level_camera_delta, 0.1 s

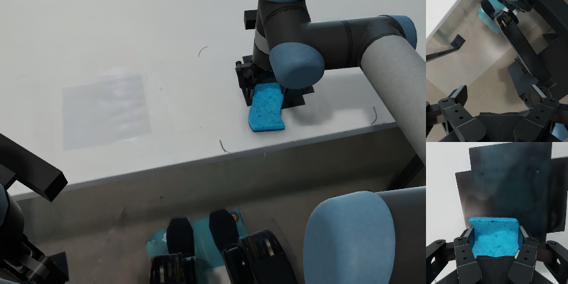R 113 838 588, 0 100 -1, 99 0 11, 56. L -225 570 152, -1 100 -3, 85 -1 -53, 85. Camera 860, 0 87 48, 100 0 0

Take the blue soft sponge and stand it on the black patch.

R517492510501531500460 L504505513505502495500
